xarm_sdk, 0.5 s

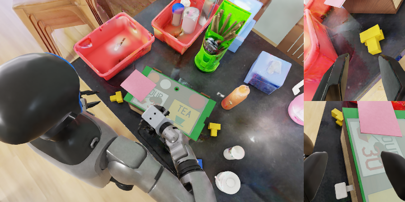R 169 -104 136, 35 75 -57, 94 -29 19, 65. L 157 126 76, 70 -57 -42, -69 -41 -59, 34. Camera -4 -202 809, 31 15 -94, 43 -90 -1
right.set_servo_cartesian([169.0, -103.6, 135.6, 161.6, -53.1, 87.7])
right.set_gripper_position(674)
left.set_servo_cartesian([156.6, 126.3, 76.1, -125.3, -43.4, -103.2])
left.set_gripper_position(358)

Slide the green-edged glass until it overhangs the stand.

right.set_servo_cartesian([157.4, -129.5, 158.0, 125.7, -39.8, 115.2])
right.set_gripper_position(797)
left.set_servo_cartesian([159.4, 118.3, 76.8, -101.2, -30.6, -126.8])
left.set_gripper_position(301)
